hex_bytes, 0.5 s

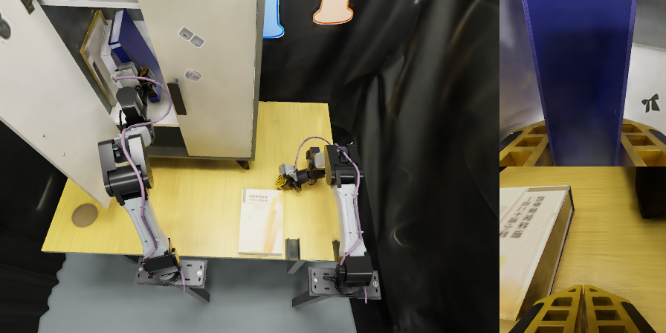R 137 1137 520, -87 48 -9, -7 6 100, 1. L -347 724 731, -10 -9 99, 97 -21 8, 33. Camera 1160, 1 88 47, 100 -2 0

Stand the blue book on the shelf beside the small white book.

7FC7FD802800800800FD47F880E7FF7EF80B7FCFFF
